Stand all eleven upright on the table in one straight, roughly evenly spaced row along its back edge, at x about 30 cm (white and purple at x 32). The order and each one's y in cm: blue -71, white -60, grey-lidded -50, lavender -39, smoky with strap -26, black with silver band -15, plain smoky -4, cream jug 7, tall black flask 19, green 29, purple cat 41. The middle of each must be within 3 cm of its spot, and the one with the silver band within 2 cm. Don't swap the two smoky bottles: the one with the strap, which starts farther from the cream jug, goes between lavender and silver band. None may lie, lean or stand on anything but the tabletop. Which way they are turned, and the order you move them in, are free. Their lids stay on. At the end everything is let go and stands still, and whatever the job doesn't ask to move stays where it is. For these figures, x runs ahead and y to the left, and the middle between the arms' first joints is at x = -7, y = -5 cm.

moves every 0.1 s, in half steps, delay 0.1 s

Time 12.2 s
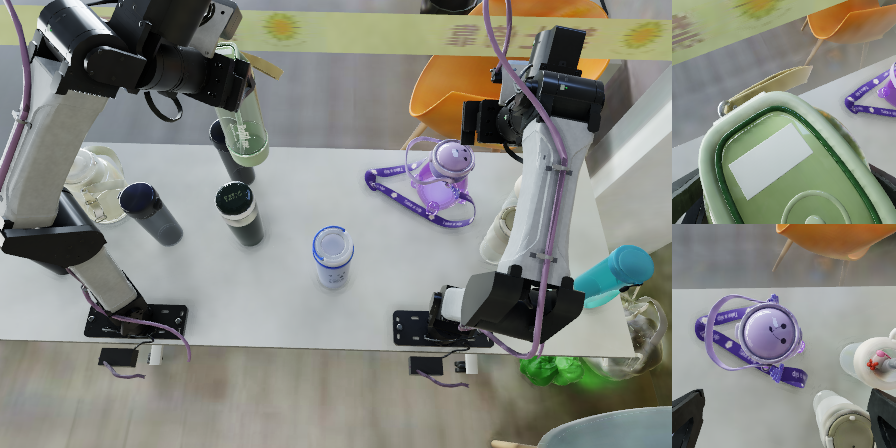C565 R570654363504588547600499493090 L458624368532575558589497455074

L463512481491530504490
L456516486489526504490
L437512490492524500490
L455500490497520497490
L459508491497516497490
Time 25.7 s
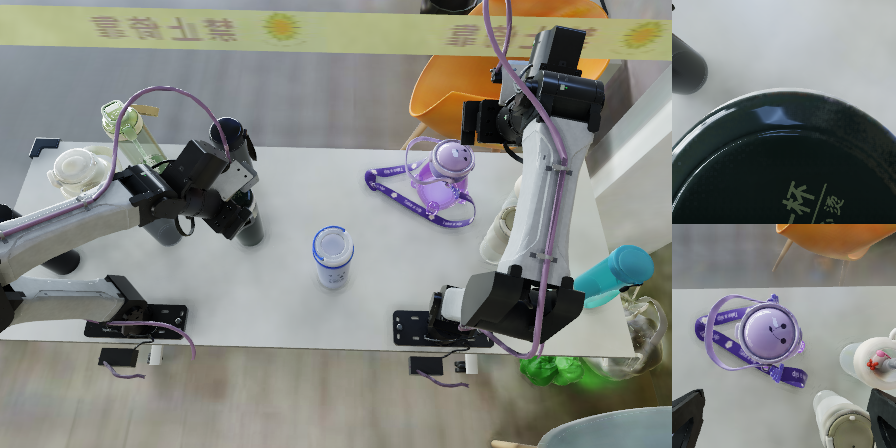C565 R570654363504588547600499493090 L450698349535588532571497430078

L502456502
L520422513
L539388525503504497490
L566390544506506493490
L579414551508506494490
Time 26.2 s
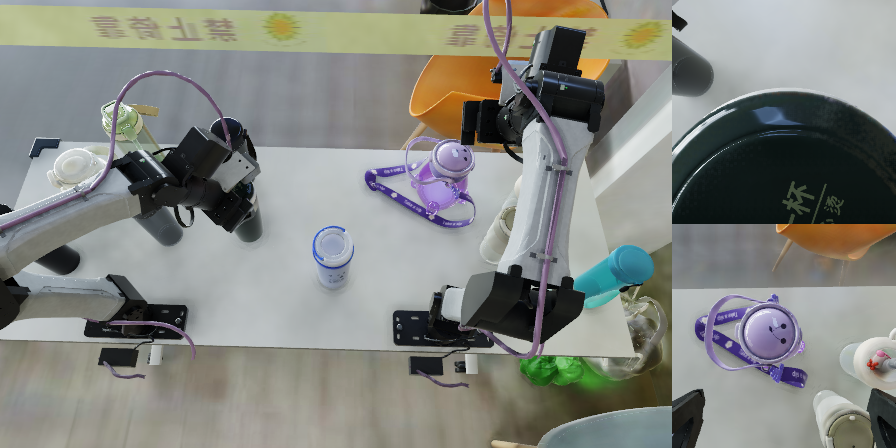C565 R570654363504588547600499493090 L453691352534589530572497430078

L578448543505508497490
L558466526502506498490
L561464530503504497490
L567454538506504493490
L587450549508504492490
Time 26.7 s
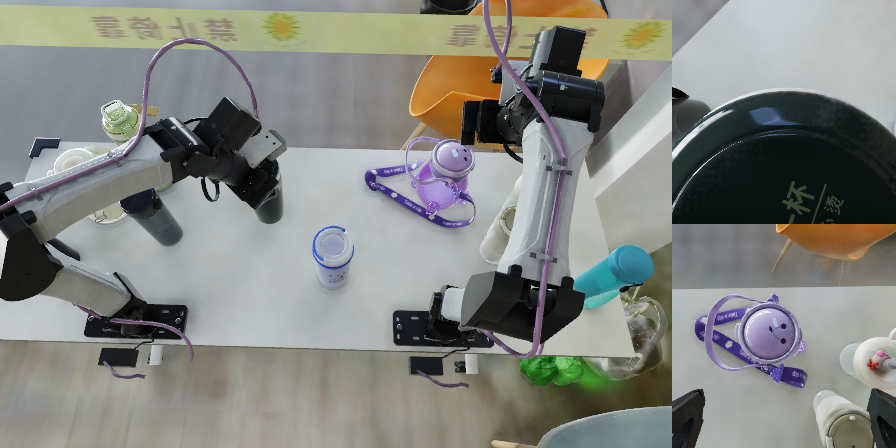C565 R570654363504588547600499493090 L465687360533590528570497428078

L573454539509504490490
L572456537508502492490
L573456541508500492490
L586454553508500492490
L571456541509500490490
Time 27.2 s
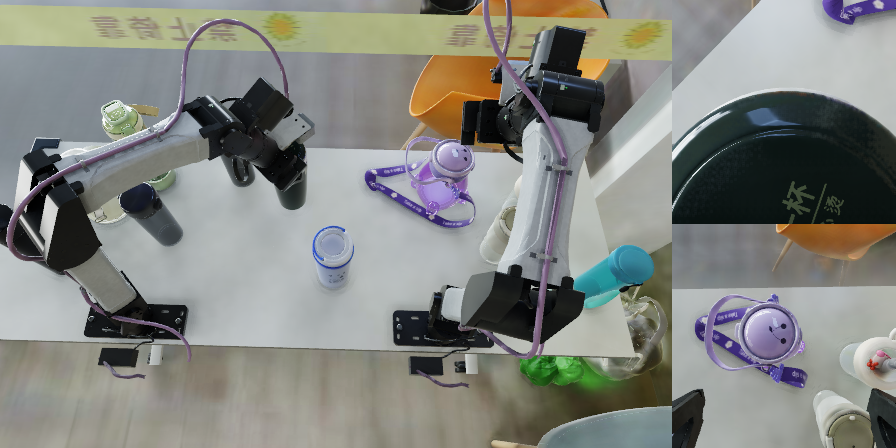C565 R570654363504588547600499493090 L478686369534590527568496427078

L567458538508502492490
L567458538508502494490
L583456548508504494490
L566458534508504494490
L559470528505504495490
